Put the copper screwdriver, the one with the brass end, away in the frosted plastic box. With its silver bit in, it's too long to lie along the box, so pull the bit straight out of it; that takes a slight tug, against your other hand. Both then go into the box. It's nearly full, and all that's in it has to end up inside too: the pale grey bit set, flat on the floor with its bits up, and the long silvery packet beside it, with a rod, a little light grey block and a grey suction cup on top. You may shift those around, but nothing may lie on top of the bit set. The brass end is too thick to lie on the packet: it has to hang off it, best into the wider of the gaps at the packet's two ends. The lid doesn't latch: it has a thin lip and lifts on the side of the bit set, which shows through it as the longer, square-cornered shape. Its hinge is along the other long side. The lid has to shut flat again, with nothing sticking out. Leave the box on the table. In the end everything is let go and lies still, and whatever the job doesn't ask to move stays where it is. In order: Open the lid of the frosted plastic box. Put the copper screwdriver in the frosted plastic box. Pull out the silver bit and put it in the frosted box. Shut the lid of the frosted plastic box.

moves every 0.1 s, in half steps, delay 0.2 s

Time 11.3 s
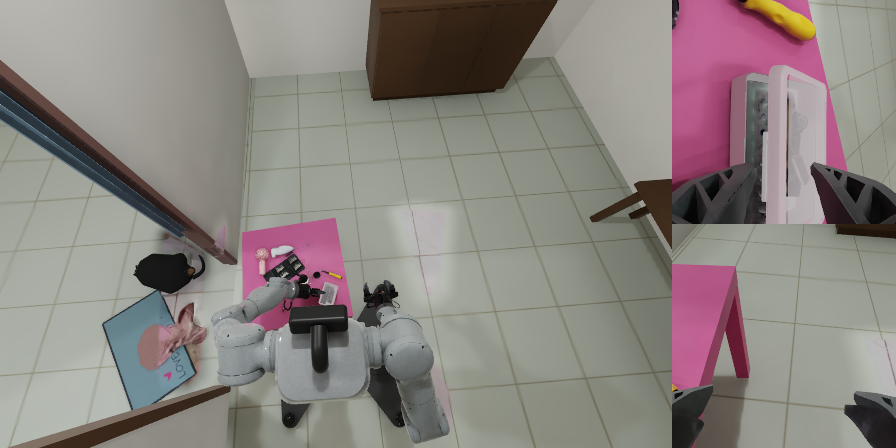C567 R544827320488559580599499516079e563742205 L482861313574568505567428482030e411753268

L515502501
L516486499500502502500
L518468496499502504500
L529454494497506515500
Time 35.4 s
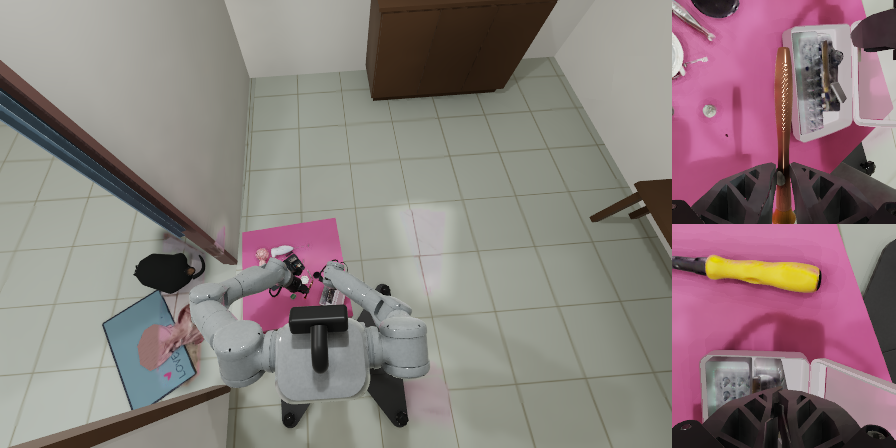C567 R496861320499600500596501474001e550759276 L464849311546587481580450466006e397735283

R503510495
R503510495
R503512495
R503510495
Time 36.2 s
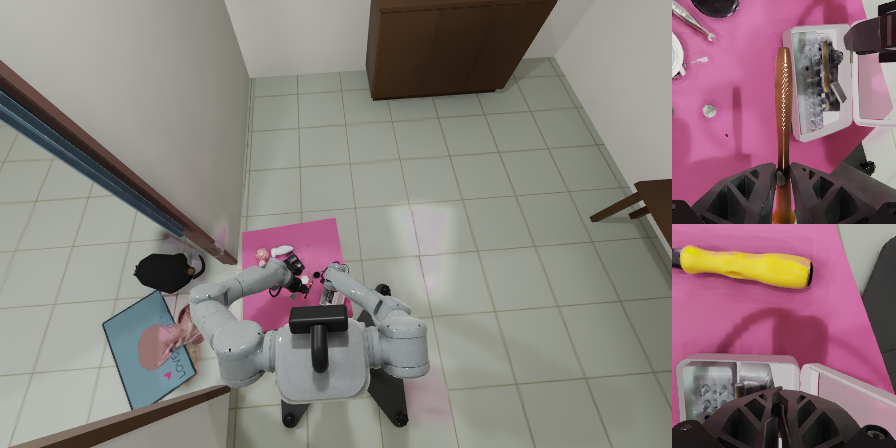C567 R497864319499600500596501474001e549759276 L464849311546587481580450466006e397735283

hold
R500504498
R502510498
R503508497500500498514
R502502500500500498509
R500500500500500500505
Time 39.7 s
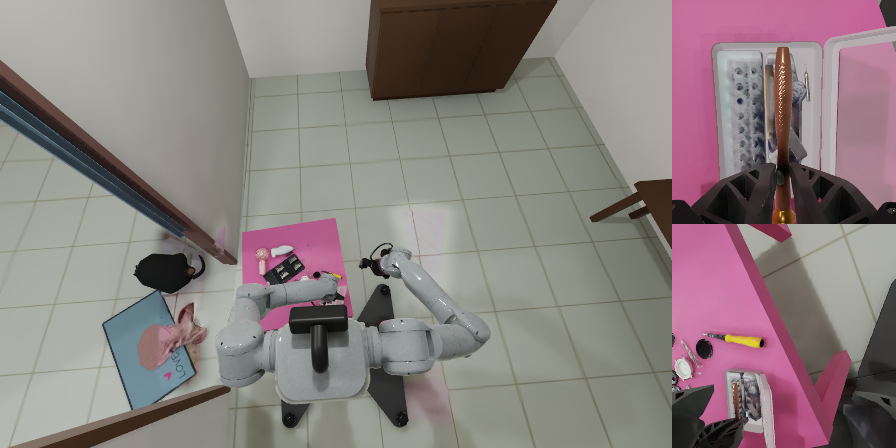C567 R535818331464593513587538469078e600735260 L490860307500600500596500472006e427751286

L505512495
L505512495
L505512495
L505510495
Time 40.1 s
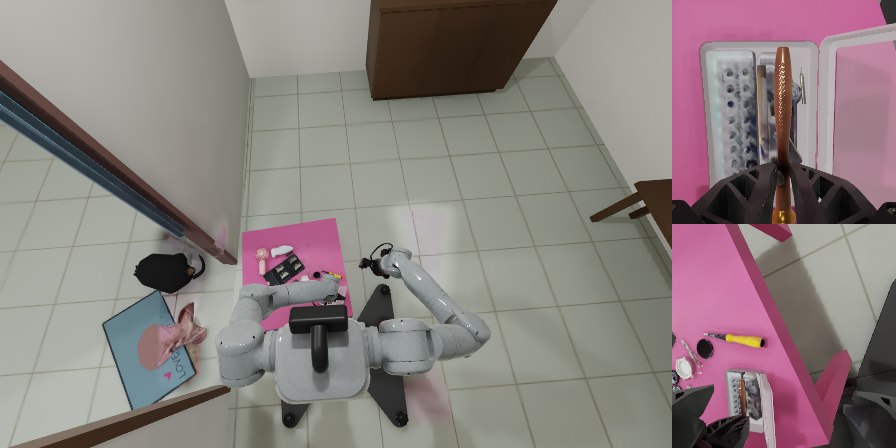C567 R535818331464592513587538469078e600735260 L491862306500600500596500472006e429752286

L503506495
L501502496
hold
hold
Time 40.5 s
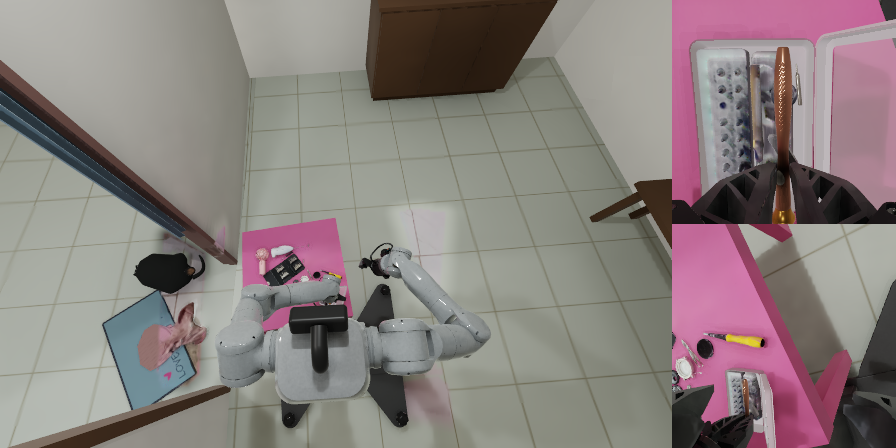C567 R535818331464592513587538469078e600735260 L492863306500600500596500472006e431752286

L503510495500498500494
L505520495
L501522494
L497516497
L498508500500500500514
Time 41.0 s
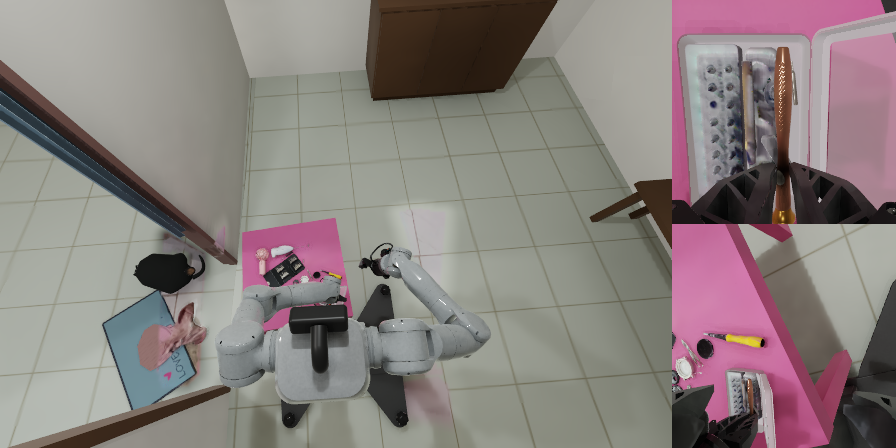C567 R535818331464592513587538469078e600735260 L492866305500600500596500473006e432753285

L498504500500500500507
L496504499
L492504500
L492504500
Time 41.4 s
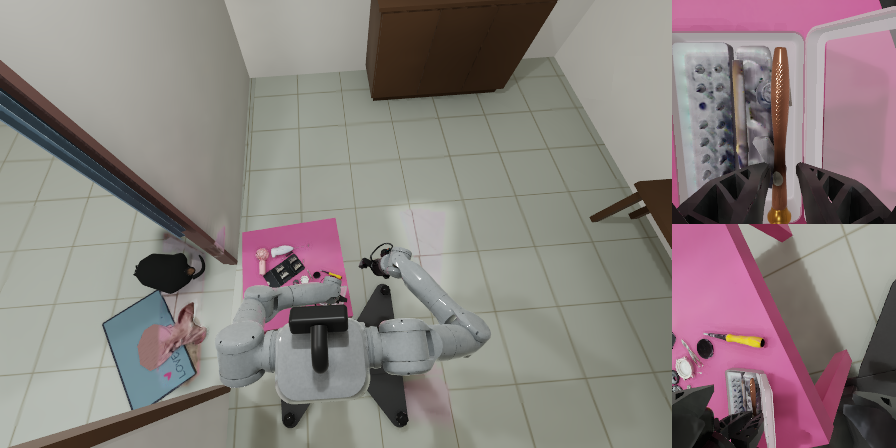C567 R535818331464592513587538469078e600735260 L493866305501600499596499473014e433753285

L492504500
L492504500
L494490499
L494474499
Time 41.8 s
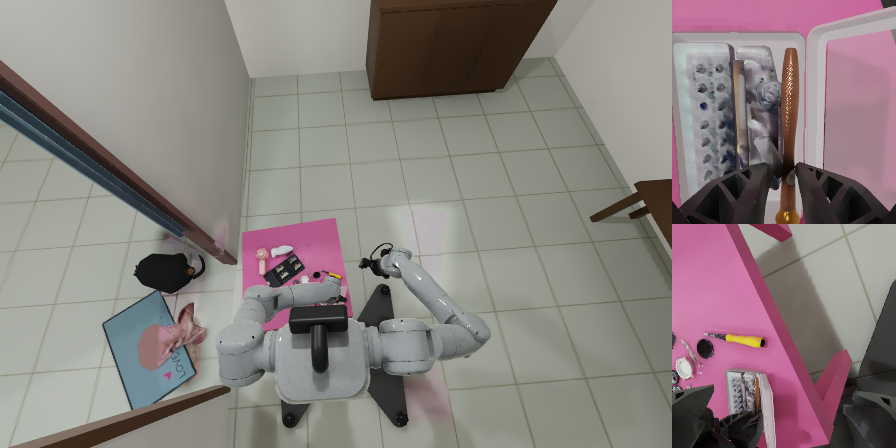C567 R535818331464592513587538469078e600735260 L493866305501600500596499473013e433753285

L507440503499498494495
L518414508500498490495
L523402513499498488495
L529400510499498486500
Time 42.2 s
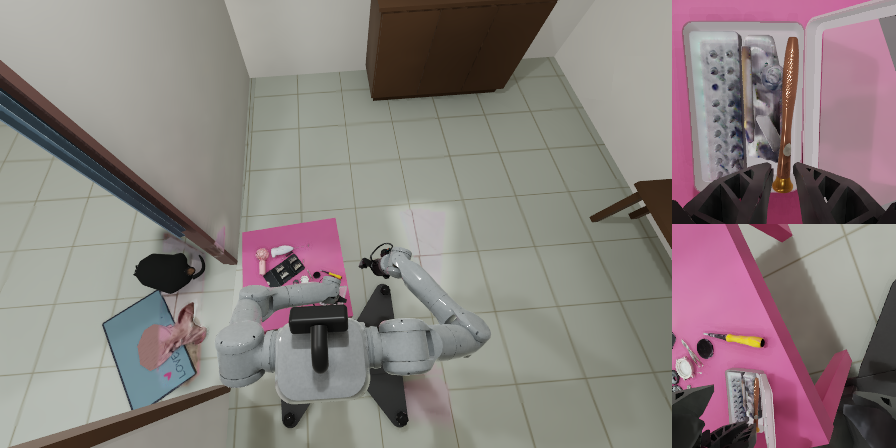C567 R535818331464592513587538469078e600735260 L493859304501600498596498474010e428752285

L517438513500500492500
L506478511
L497496507
L497498507
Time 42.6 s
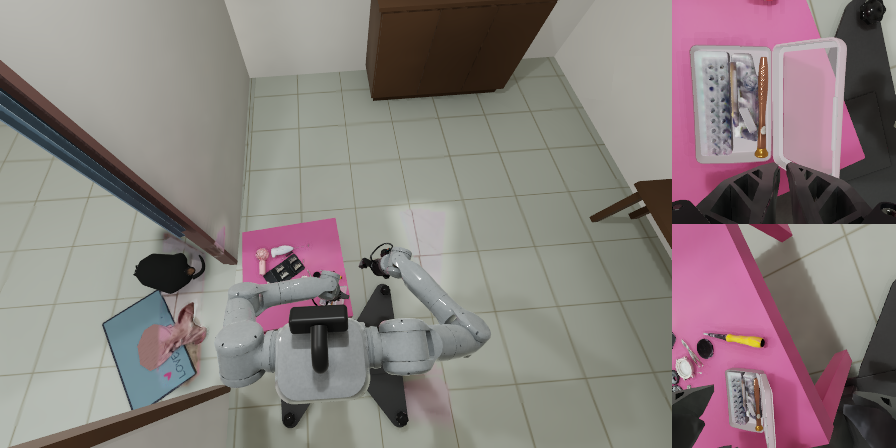C567 R535818331464592513587538469078e600735260 L497845304508600497596491475003e422749287

L497498507
L497498507
L499498504
hold
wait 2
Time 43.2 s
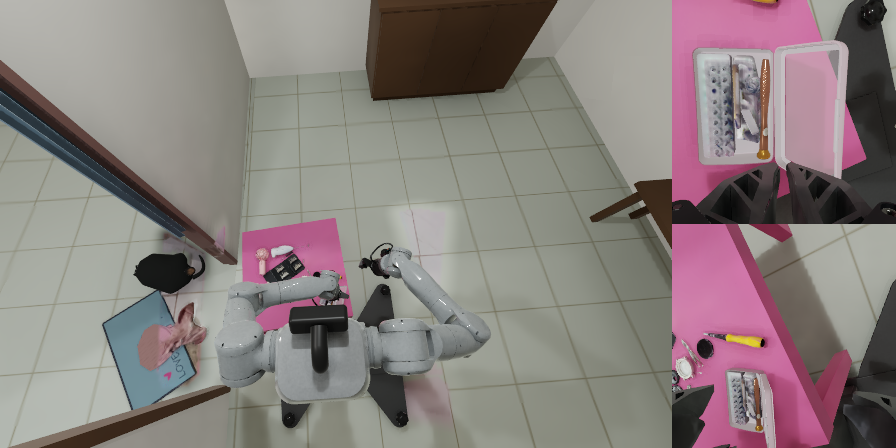C567 R535818331464592513587538469078e600735260 L497844305508600497596492474003e422749287

L529506502499500496500
L560510502499500494500
L565512498499500494500
L560524495499498494500
L560536493
L543528491498500498500
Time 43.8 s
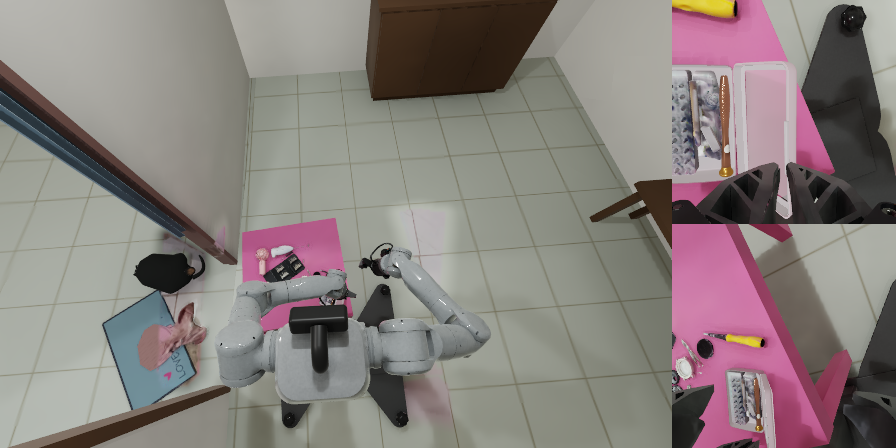C567 R535818331464592513587538469078e600735260 L509847306512599497596487475003e430751288

L518542490
L503564493
L474532495
L449488501
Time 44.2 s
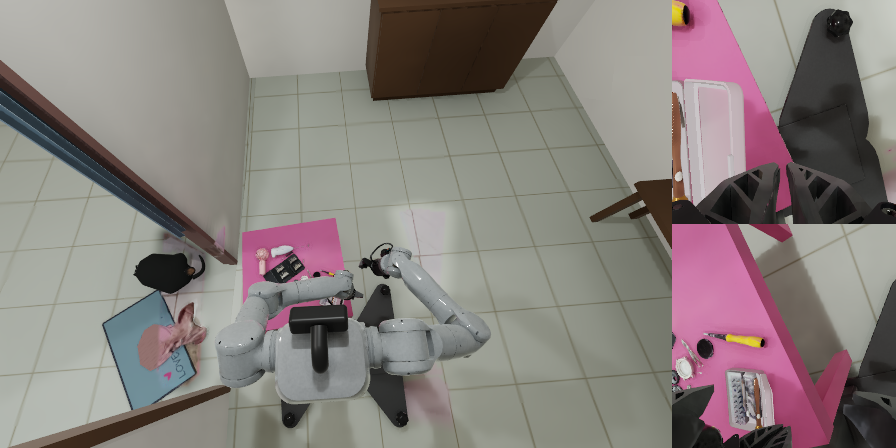C567 R535818331464592513587538469078e600735260 L515853307514599497596486475003e437752288

L436470516
L439470519
L435486520
L432502519
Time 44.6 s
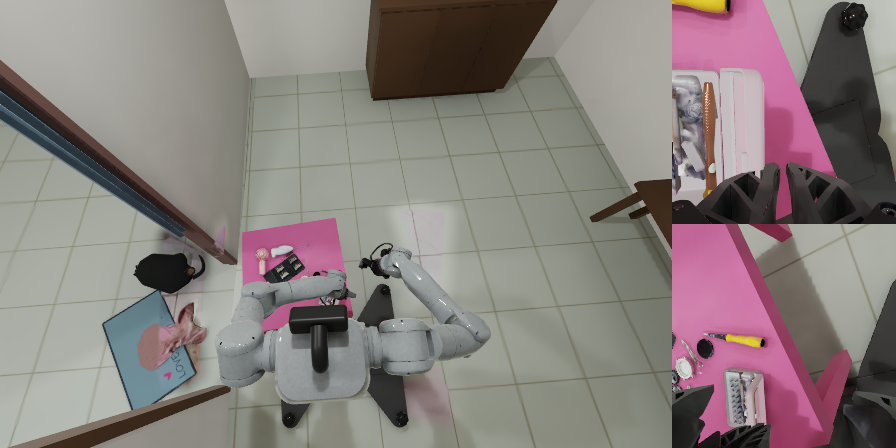C567 R535818331464592513587538469078e600735260 L503851308513599496596486475003e429750288

L452506514
L459518511
L463526508
L453532510
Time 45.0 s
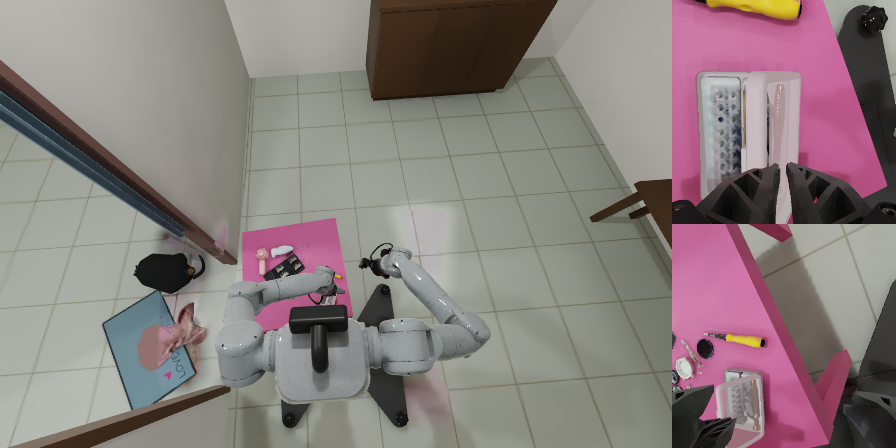C567 R535818331464592513587538469078e600735260 L493852311514599496596485475003e421748287

L473518506
L482518504
L484522503
L482524502
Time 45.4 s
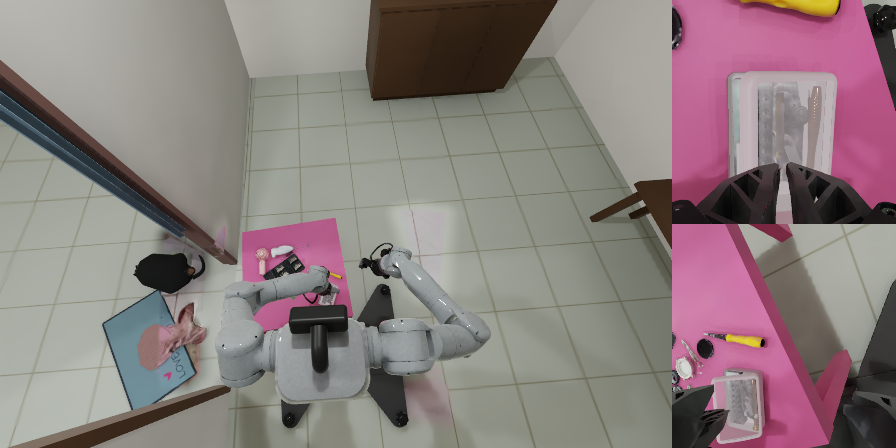C567 R535818331464592513587538469078e600735260 L487857313514599496596486475003e419748287

L489518498
L491516496
L493514495
L494514493
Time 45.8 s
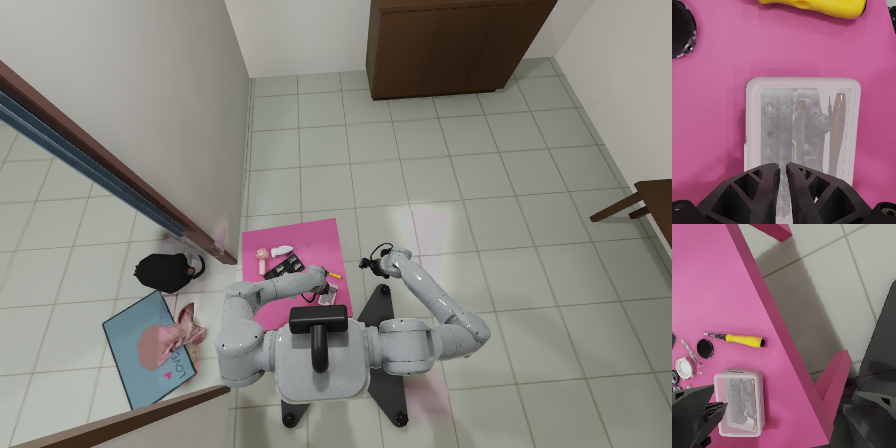C567 R535818331464592513587538469078e600735260 L484860314513599497596486475003e419748287

L496512493
L496512493
L494514493
L496510491
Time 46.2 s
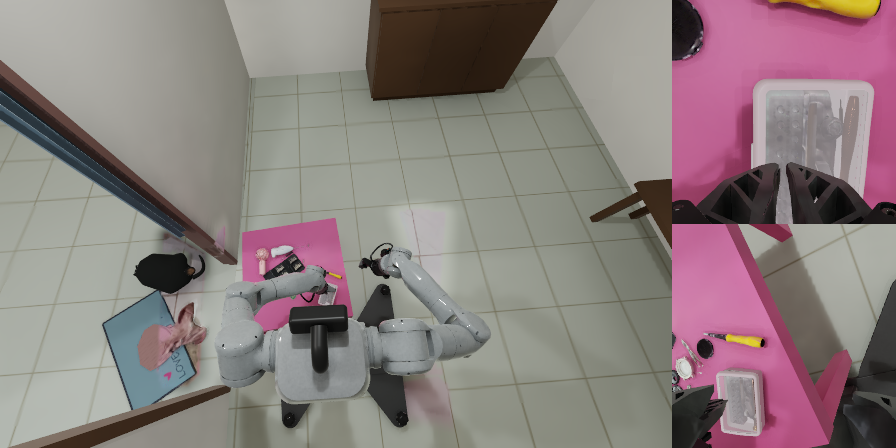C567 R535818331464592513587538469078e600735260 L483862315513599497596486475003e420748287

L498508490
L500504490
L500504490
L502504489
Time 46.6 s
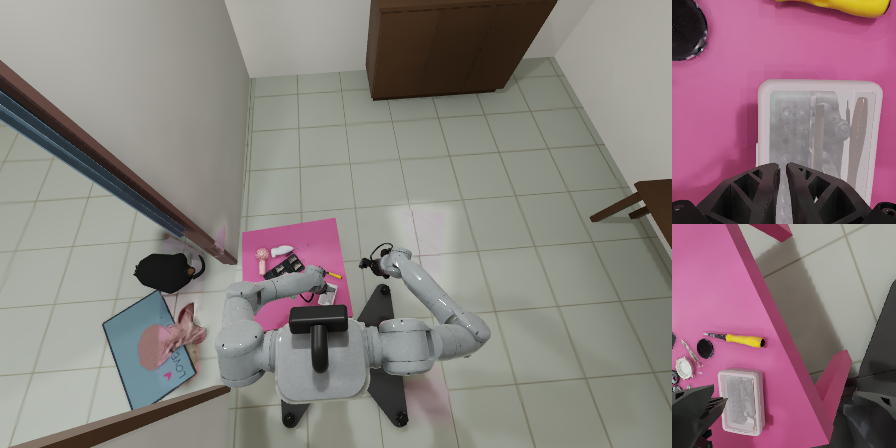C567 R535818331464592513587538469078e600735260 L483863315513599497596486475003e420748287

L500504490
L501504494
hold
hold
hold
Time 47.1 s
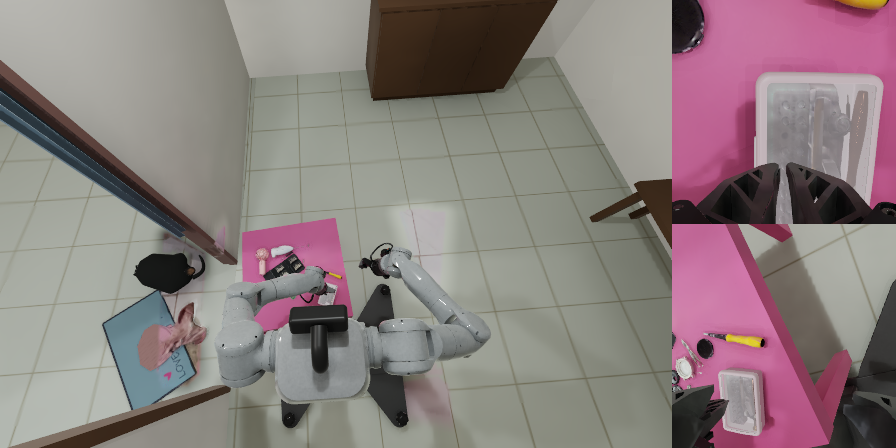C567 R535818331464592513587538469078e600735260 L482863314513599496596486475003e420748287

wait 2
L500504500
L500504500
L500504500
L500504500
L500506500
L500506500
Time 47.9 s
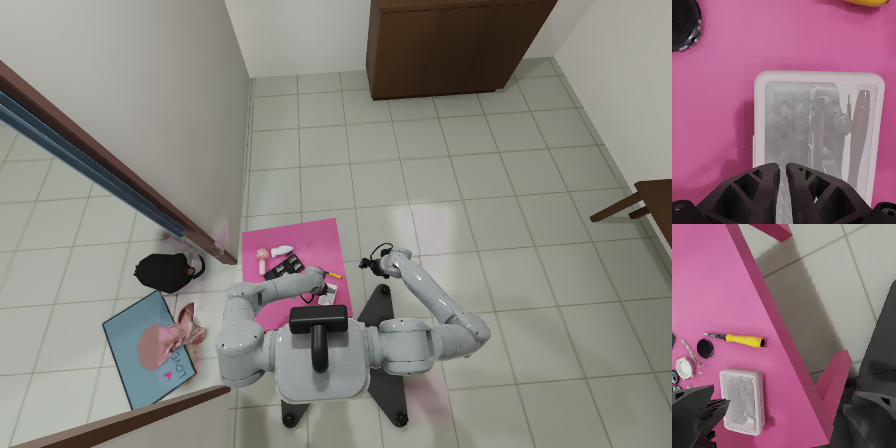C567 R535818331464592513587538469078e600735260 L483864314513599496596486475003e421748287

L500500500
hold
L500498500
hold
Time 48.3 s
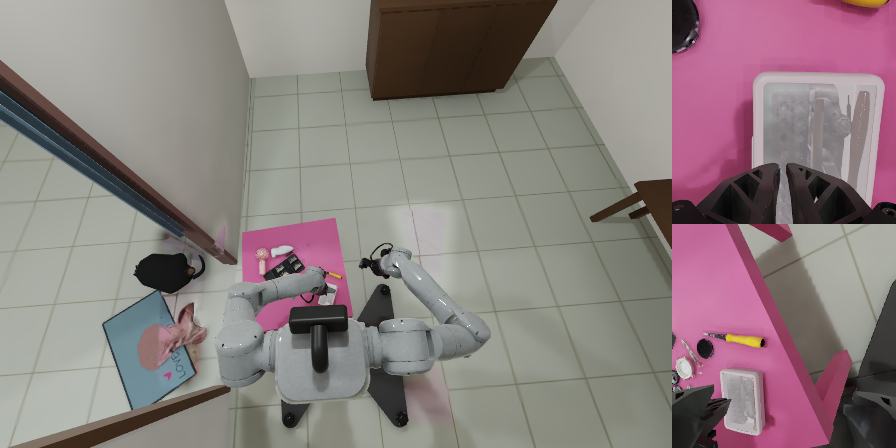C567 R535818331464592513587538469078e600735260 L483864314513599496596486475003e421749287

L498478500
L498456500
L500424498502500498540
L499404496502500498540
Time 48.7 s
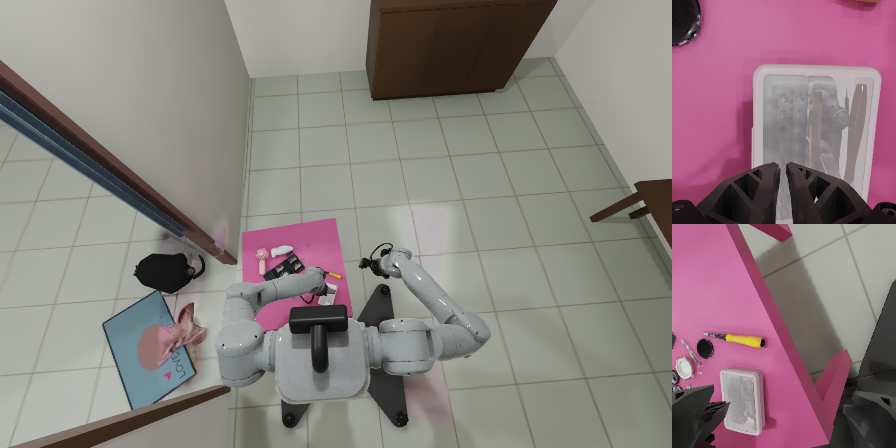C567 R535818331464592513587538469078e600735260 L482862312513599496596487475003e419748286

L497392486502502498540
L498388480502502498540
L500430490502500498530
L503474505503500497514
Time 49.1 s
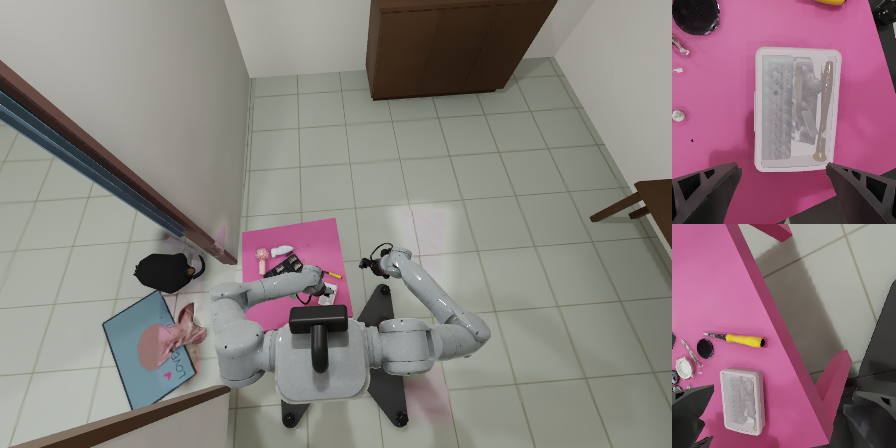C567 R535818331464592513587538469078e600735260 L481844309513599495596487475056e409743285

L500494508
L499496506
L499496506
L497496507
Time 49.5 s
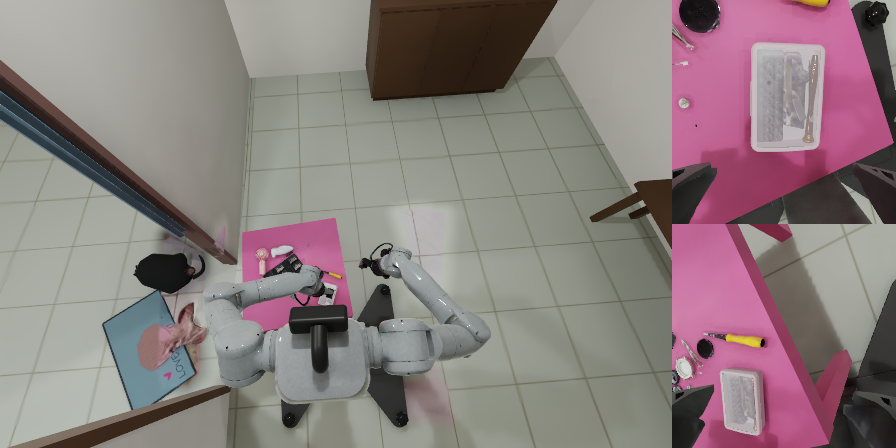C567 R535818331464592513587538469078e600735260 L481838308514599496596486475077e405741285

L499498504
L499498504
hold
hold
hold
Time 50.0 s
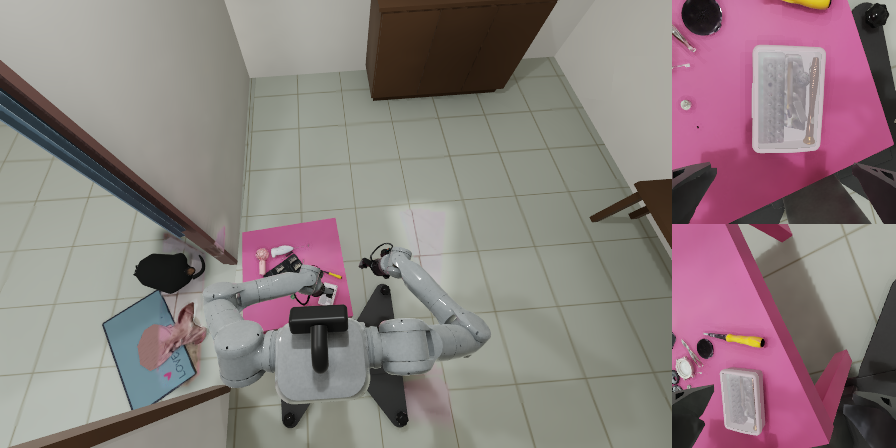C567 R535818331464592513587538469078e600735260 L481838308514599496596486475077e405741285

hold
hold
hold
hold
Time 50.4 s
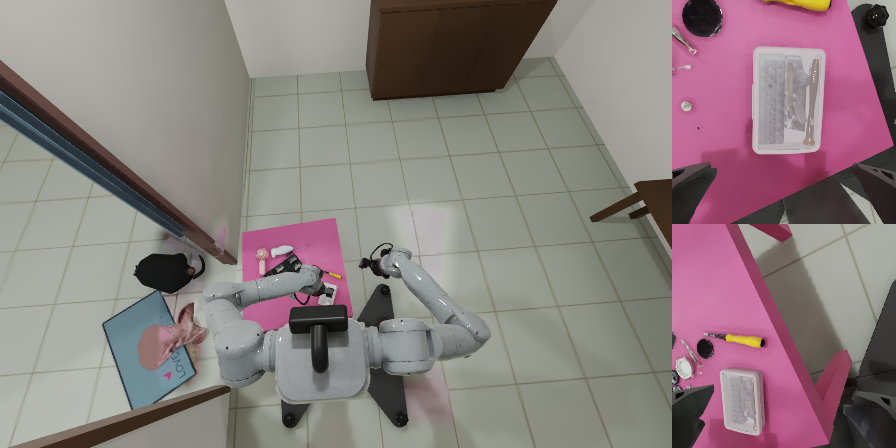C567 R535818331464592513587538469078e600735260 L481838308514599496596486475077e405741285

hold
hold
hold
hold
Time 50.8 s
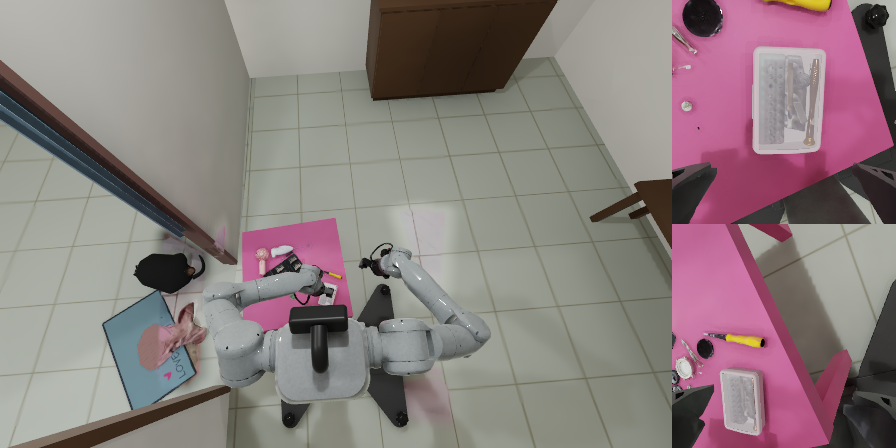C567 R535818331464592513587538469078e600735260 L481838308514599496596486475077e405741285

hold
hold
hold
hold
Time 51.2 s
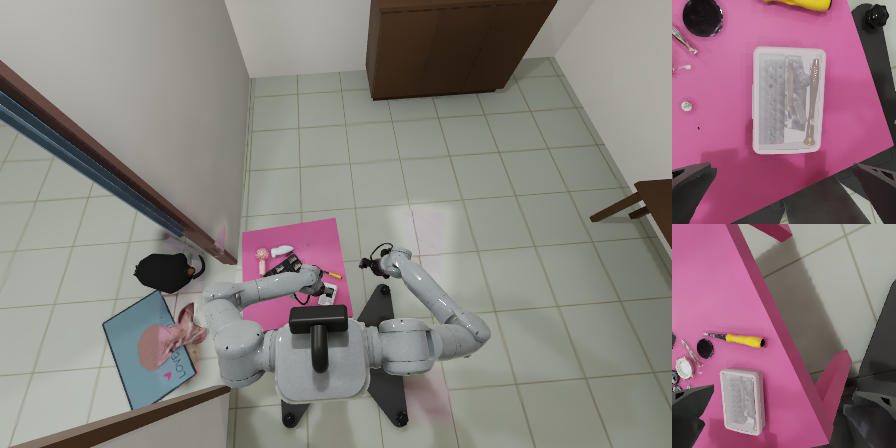C567 R535818331464592513587538469078e600735260 L481838308514599496596486475077e405741285

done
